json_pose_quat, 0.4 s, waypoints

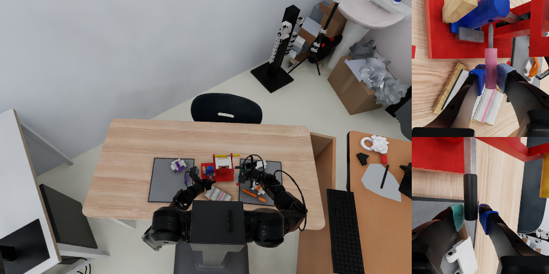R 345 -144 68, 62 48 -62, 69 4 72, 15. L 268 23 71, 54 -57 -62, 4 -72 69, 13. Camera -111 17 1246, 47 2 -88, 2 -100 -2
{"right": {"position": [0.345, -0.144, 0.068], "rotation": [0.111, 0.551, 0.713, 0.419], "gripper": 0.015}, "left": {"position": [0.268, 0.023, 0.071], "rotation": [0.354, 0.892, 0.125, 0.253], "gripper": 0.013}}

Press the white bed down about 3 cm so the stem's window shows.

{"right": {"position": [0.344, -0.144, 0.068], "rotation": [0.109, 0.549, 0.715, 0.419], "gripper": 0.000}, "left": {"position": [0.267, 0.022, 0.071], "rotation": [0.356, 0.892, 0.121, 0.251], "gripper": 0.000}}
